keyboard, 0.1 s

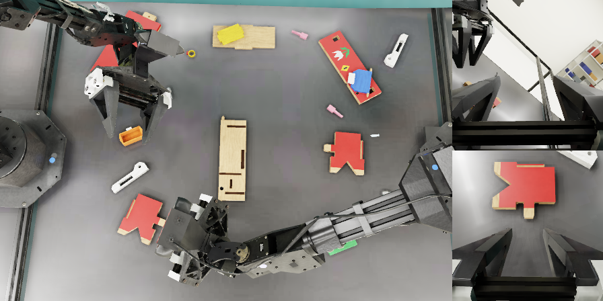R -104 765 42, -65 71 26, 36 0 93, 35. L -177 662 204, 10 -12 -99, -71 -70 2, 60. Camera 812, -1 97 25, 100 1 0

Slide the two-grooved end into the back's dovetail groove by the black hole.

R> f1 x1
